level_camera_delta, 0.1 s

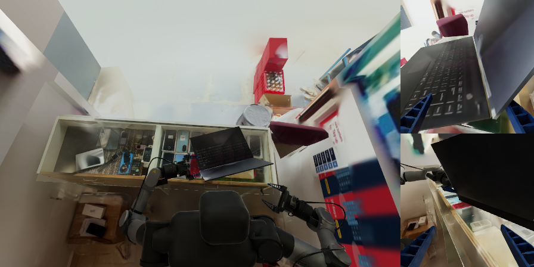R 391 1050 127, -88 7 47, 47 0 88, 93. L 14 1101 297, 95 18 26, 24 14 -96, 93. Camera 1156, 1 91 42, 100 -2 0

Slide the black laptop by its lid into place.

R500500500500500500499 L488496518500498500498
